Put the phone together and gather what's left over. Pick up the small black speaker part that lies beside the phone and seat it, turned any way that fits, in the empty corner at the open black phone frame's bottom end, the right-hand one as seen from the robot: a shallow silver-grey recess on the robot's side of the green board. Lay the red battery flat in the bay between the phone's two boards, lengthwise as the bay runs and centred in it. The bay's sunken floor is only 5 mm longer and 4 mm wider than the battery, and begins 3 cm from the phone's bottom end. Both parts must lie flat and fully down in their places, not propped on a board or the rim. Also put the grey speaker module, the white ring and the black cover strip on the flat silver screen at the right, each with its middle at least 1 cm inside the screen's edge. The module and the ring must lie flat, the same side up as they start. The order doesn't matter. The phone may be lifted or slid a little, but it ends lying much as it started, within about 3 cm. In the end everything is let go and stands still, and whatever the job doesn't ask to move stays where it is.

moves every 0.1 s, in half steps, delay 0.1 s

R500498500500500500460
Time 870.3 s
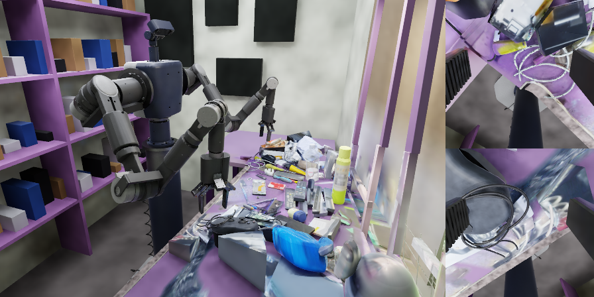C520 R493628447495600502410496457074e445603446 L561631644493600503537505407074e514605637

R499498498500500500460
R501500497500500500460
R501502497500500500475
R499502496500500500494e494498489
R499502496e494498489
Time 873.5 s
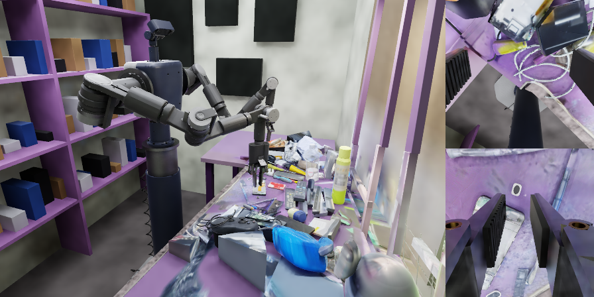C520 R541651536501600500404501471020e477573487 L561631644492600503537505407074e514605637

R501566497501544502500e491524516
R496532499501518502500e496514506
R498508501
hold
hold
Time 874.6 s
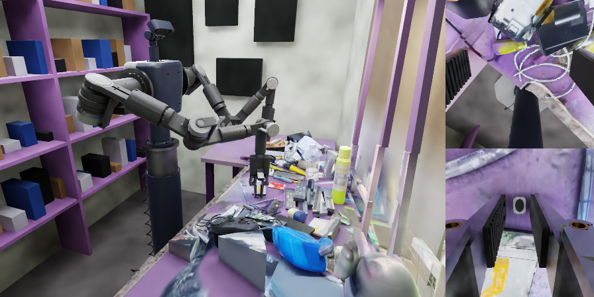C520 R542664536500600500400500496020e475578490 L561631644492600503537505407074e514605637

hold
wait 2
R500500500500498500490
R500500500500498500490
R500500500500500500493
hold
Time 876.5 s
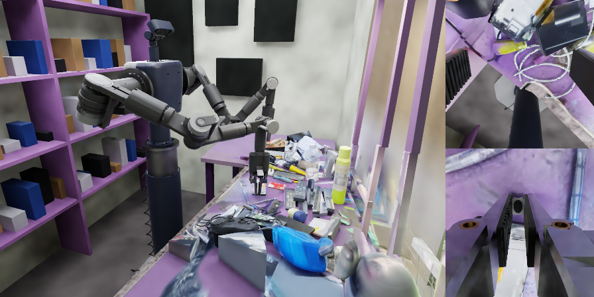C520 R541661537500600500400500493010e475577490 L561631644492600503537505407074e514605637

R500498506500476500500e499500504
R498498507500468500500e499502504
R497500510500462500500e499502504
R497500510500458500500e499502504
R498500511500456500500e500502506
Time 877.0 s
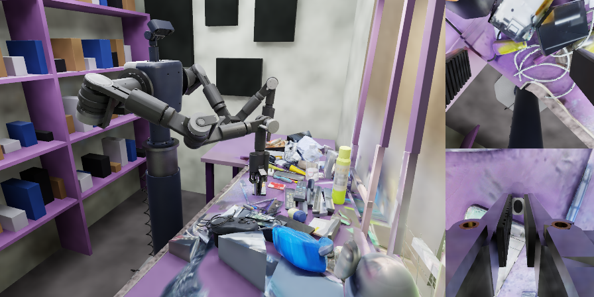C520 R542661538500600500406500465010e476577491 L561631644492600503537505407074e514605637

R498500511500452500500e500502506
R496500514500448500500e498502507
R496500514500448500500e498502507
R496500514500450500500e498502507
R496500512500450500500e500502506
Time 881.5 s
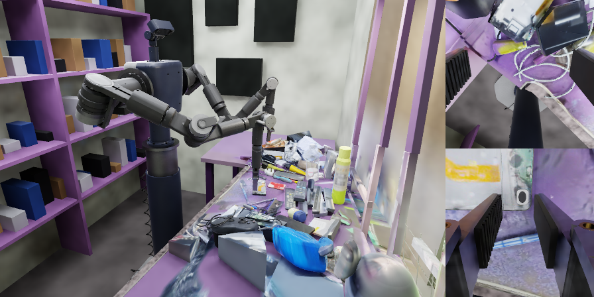C520 R539658546500600500491500400027e475578497 L561631644492600503537505407074e514605637

R494502513503478501500e500502500
R493504515503474501500e499502503
R493504522504470499500e499502503
R492504524504464499500e498504501
R492504524504458499500e499502504
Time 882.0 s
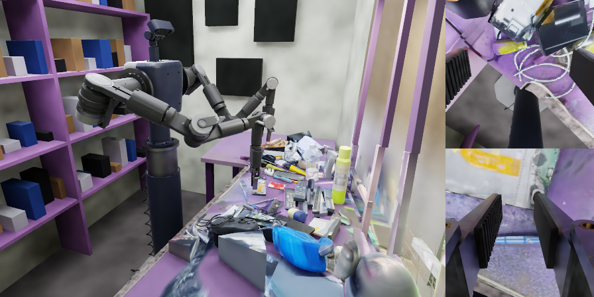C520 R538658549500600503515503401027e475578497 L561631644492600503537505407074e514605637

R491504529506456498500e498502505
R490504531506454498500e498502505
R486504533506450498500e498502507
R486504533506448498500e498502507
R486506533506448498500e498502507
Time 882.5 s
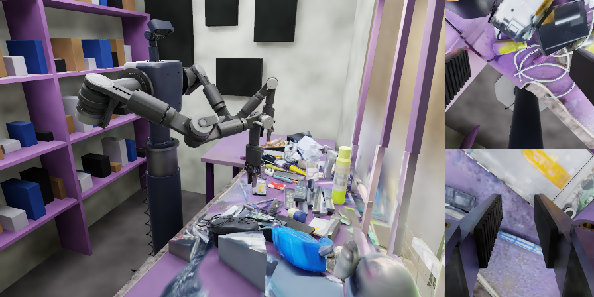C520 R536659557500600508557507418027e475578498 L561631644492600503537505407074e514605637

R485504535507448495500e498502505
R484504533507448495500e497504503
R484506533507448495500e498504505
R484504533507450495500e498502507
R483504529504452494500e498502505
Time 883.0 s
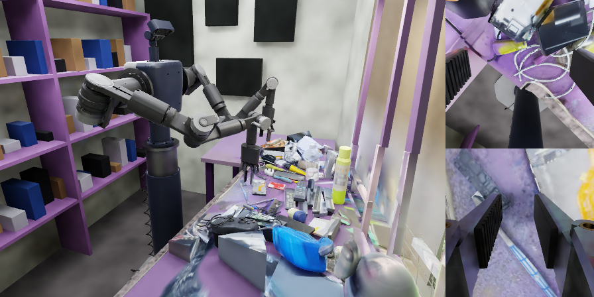C520 R532660566498599514590508457027e474579500 L561631644492600503537505407074e514605637

R485504529506454494500e498502505
R484504527506456494500e498502505
R485502524504460494500e498502505
R487502524505462496500e498500507
R488502521505468496500e500500506
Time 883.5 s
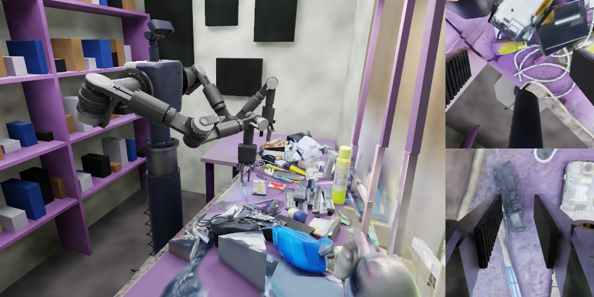C520 R529660573497598518600503498027e474580501 L561631644492600503537505407074e514605637

R489502517503474497500e499502503
R491502512503478497500e499502503
R493500511503484497500e498502501
R495502504501492497500e500500500
Re501500502
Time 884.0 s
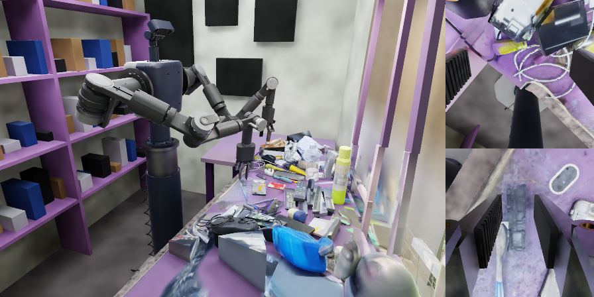C520 R526660578496598521598500519027e474580502 L561631644492600503537505407074e514605637

hold
hold
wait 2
R499510498503500501500e499502496
R502524493508500504500e498508482
R500528489510500503500e496510476
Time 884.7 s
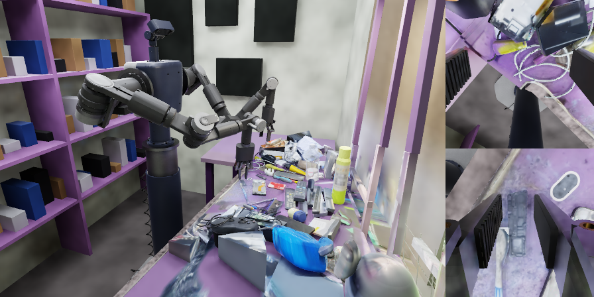C520 R526661579496597523598499520027e474580501 L561631644492600503537505407074e514605637

R500516489e498506484
R500508494
hold
hold
hold
R500500500500500500489
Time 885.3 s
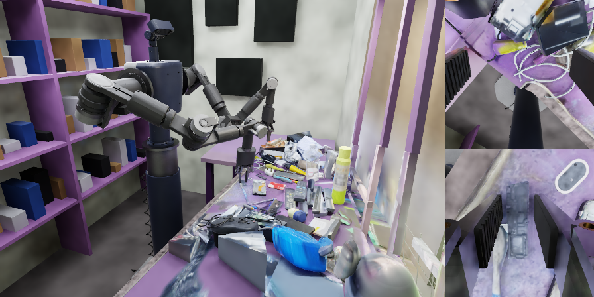C520 R526664577495596526598500520027e473581498 L561631644492600503537505407074e514605637

R500500500500500500489
R499500498498500501491
hold
hold
hold
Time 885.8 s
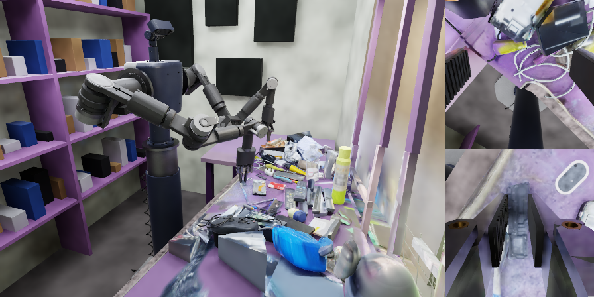C520 R526664577495596526598500520016e474581498 L561631644492600503537505407074e514605637

R501498510
R505498520
R505496520
R502494518
R500500500
R500500500
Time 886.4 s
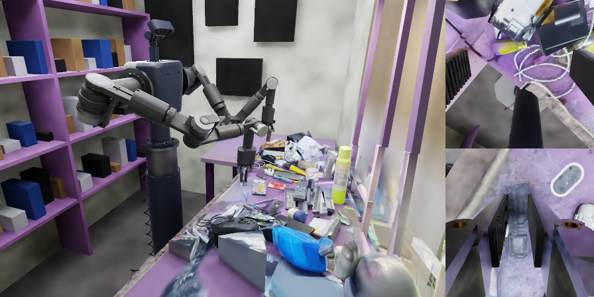C520 R527663579495597525598500519016e474580501 L561631644492600503537505407074e514605637

R508504497
hold
hold
hold
R501488502
R501476502
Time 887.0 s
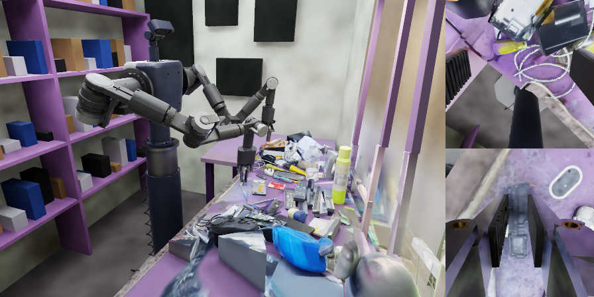C520 R527664578494597525598501519016e474579501 L561631644492600503537505407074e514605637

R500472500
R500470500
R502470499
R503470501
R503470501
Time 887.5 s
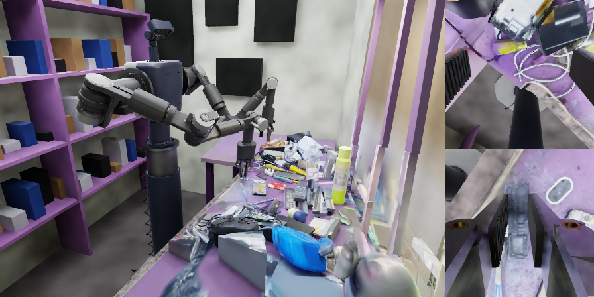C520 R527657579494597525598501520016e475577500 L561631644492600503537505407074e514605637

R502470499
R502470499
R502470499
R502482499
R502494499
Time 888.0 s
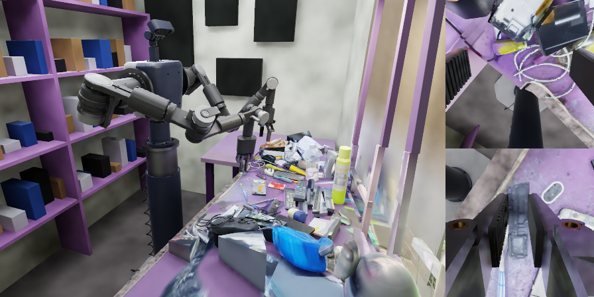C520 R527650579494597525598501520016e476574499 L561631644492600503537505407074e514605637

hold
hold
R504500492500504500500e499502492
R510504469499510498500e497510469
R518510436501520497500e494520436
R521518403502528499500e486528407
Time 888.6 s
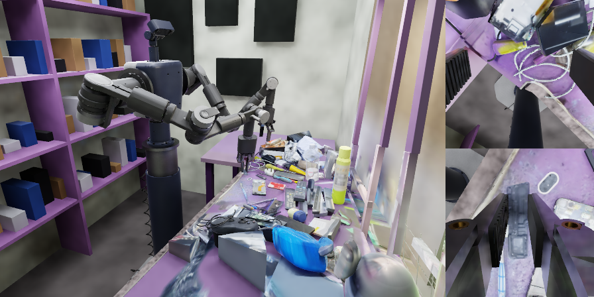C520 R529649575497597526599499514016e476575494 L561631644492600503537505407074e514605637

R516524373502534499500e475534382
R507526353502540499500e462536365
R492526341500542500500e447532357
R476526332500542500500e432526350
R459524336498540501500e421518356
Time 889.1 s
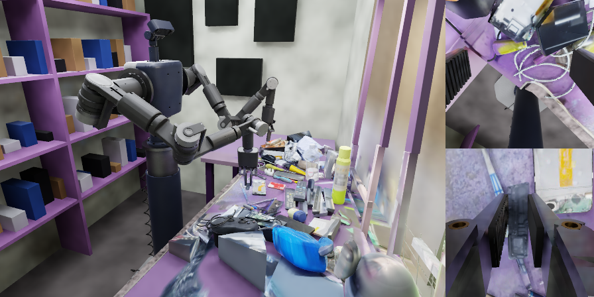C520 R530653542507596527598499479016e467583464 L561631644492600503537505407074e514605637

R442522344498538501500e412512366
R432518357498536501500e405504377
R429516379497532503500e413496399
R433510401497524503500e422492419
R444506426499518503500e439490441
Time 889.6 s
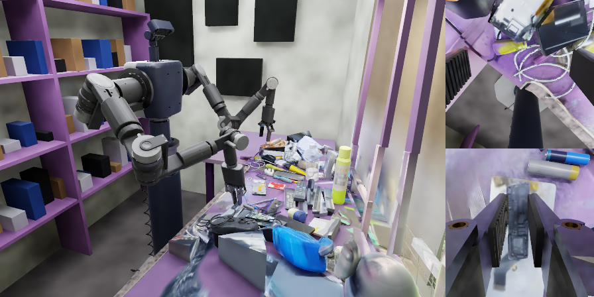C520 R515657508514596523586499449016e447585433 L561631644492600503537505407074e514605637

R466504457498510501500e462494465
R484504480e485498486
R496502495
hold
hold
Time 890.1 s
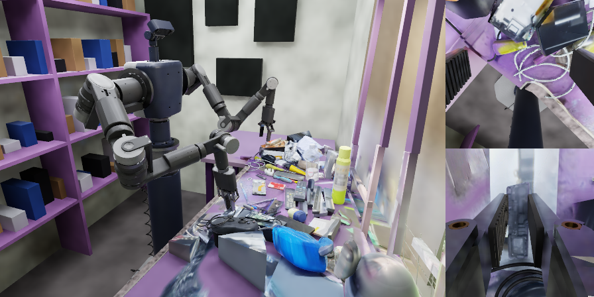C520 R510657500515596521583499444016e439583426 L561631644492600503537505407074e514605637

hold
R503512508e504502505
R509530518501502502500e511508513
R509534520e514508514
R504518511e507504508
R499504504
hold
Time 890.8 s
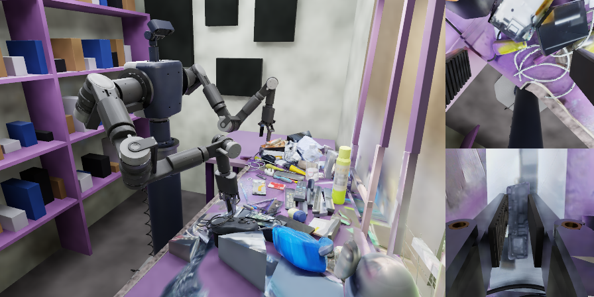C520 R511662503515597521582500443016e440584428 L561631644492600503537505407074e514605637

hold
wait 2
R500500500499500498512 L500500500500500500493
R500500500499500498512 L500500500500500500493
R500500500500500500509 L500500500500500500495
hold
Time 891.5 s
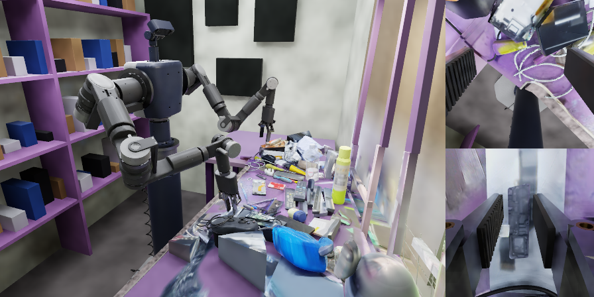C520 R511662503515597521582500443025e441584428 L561631644492600503537505407067e514605637

hold
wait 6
R499486492499500503500e508490499
R496446476492500507500e527462497
R495396457483500512500e547426496
R496360446479500512500e557402499
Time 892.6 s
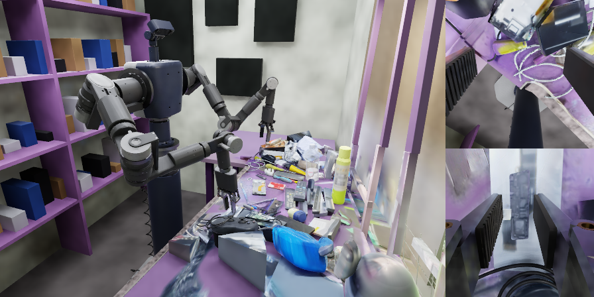C520 R509656499510598517582502442026e443579428 L561631644492600503537505407067e514605637

R488348443477500512500e553392500
R484364448478498510500e541402502
R492406467484498503500e524432502
R502460487e509472501
R501490497
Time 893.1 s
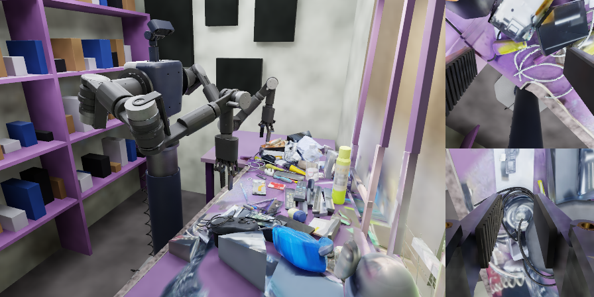C520 R505626487501600500582499443026e453559428 L561631644492600503537505407067e514605637

hold
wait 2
L511500490499504498500e502498499
L542500457502520493500e508492499
L572498411502538487500e518484496
L586502365500550483500e523476494
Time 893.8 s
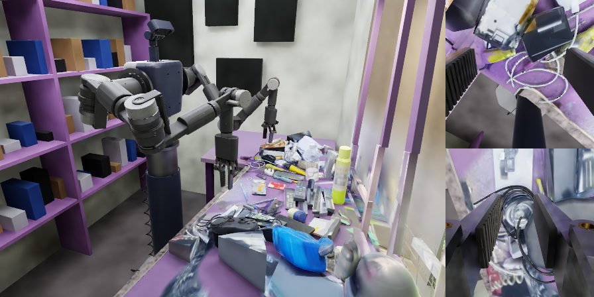C520 R505625487501600500582499443026e453558428 L568631637497600503527504404067e515603637

L578512326500558483500e527470492
L552530301500562489500e531464491
L516550299501558496500e532460489
L482570318503550501500e528460488
L458584352502540506500e525462487
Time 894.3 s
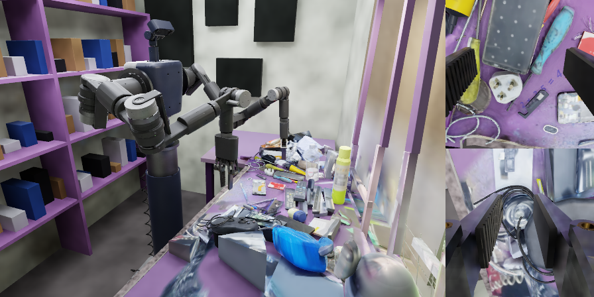C520 R505625487501600500582499443026e453558428 L580640587507600498476500403067e522595635

L450586397503528508500e520468491
L452584432505518509500e518470490
L466564463506510506500e511476490
L484536485503504503500e506484494
L495514498e504494499
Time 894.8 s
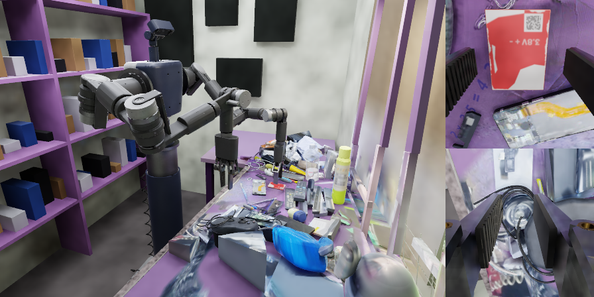C520 R505625487501600500582499443026e453558428 L569659564500600499457499410067e526588632

hold
hold
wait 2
L501512502e500500500
L500536506e498510507
L499540509e496512508
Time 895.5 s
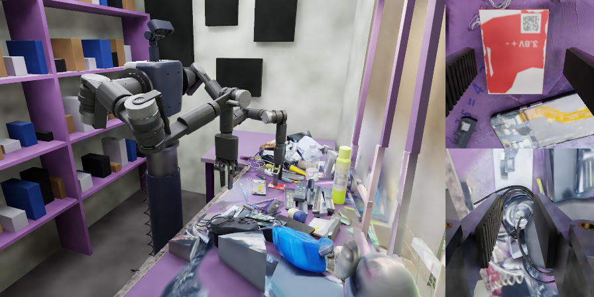C520 R505625487501600500582499443026e453558428 L569662564500600499457499410067e527588633

L496522508e497506503
L499506503
hold
hold
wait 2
L500500500500500500486
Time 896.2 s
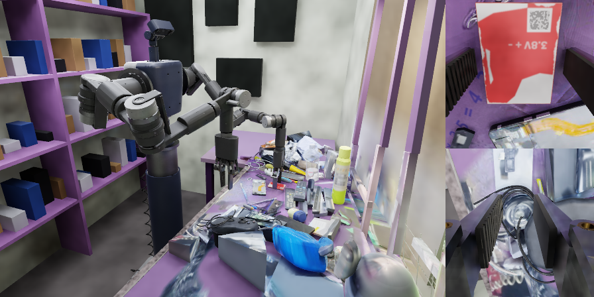C520 R505625487501600500582499443026e453558428 L568666565500600499457499410067e526590634

L500500500500500500486
L500500500500500500490
hold
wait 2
L500488500500500500507
L500476500
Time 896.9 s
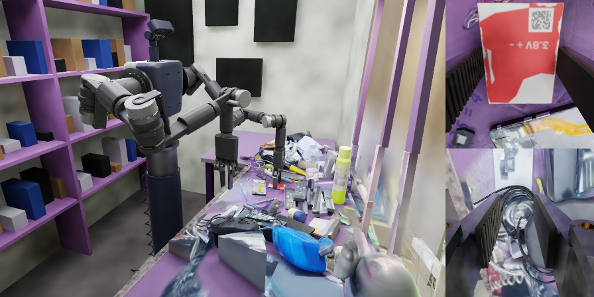C520 R505625487501600500582499443026e453558428 L568666565500600499457499410056e527589634

L500476500
L502486499e515484505
L502496499e513486506
L506498504
hold
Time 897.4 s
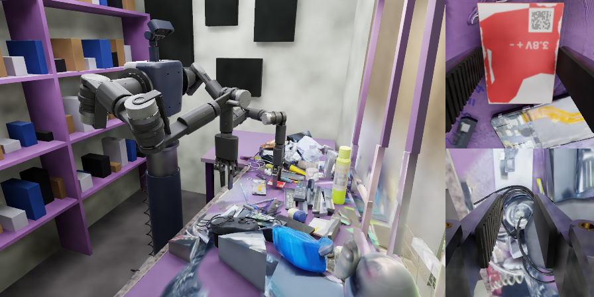C520 R505625487501600500582499443026e453558428 L568662565499600499457499410056e528587635

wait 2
L498500501500504500500e499498498
L493500498500512500500e497502497
L483502495501524502500e494506496
L474502492501536502500e492510494
L469502492500544500500e490514497
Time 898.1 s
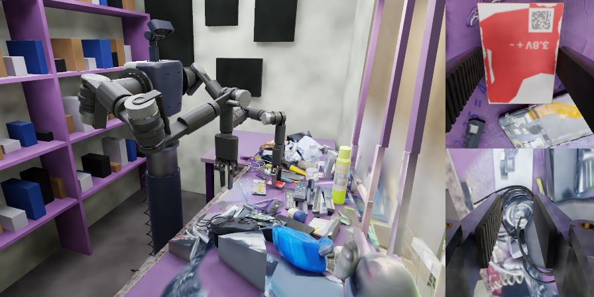C520 R505625487501600500582499443026e453558428 L567662565499600500445500416056e528588635

L464502489500550500500e489518498
L462504488500556500500e486518496
L457502488500560500500e483520495
L455502488500560500500e483520495
L455502488500558500500e483520495
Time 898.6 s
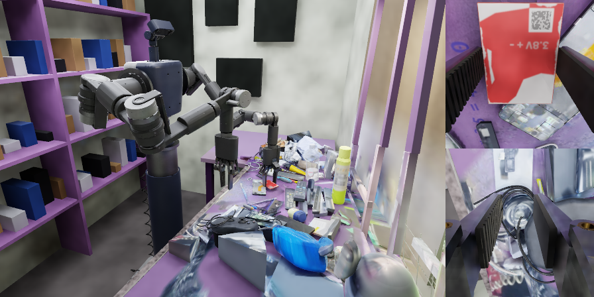C520 R505625487501600500582499443026e453558428 L558663563500600500411500454056e525593634

L461500491499556503500e484518497
L462498490499552503500e484518497
L465500491500544500500e487516498
L470500494498538501500e489514500
L479500495498528501500e492512501
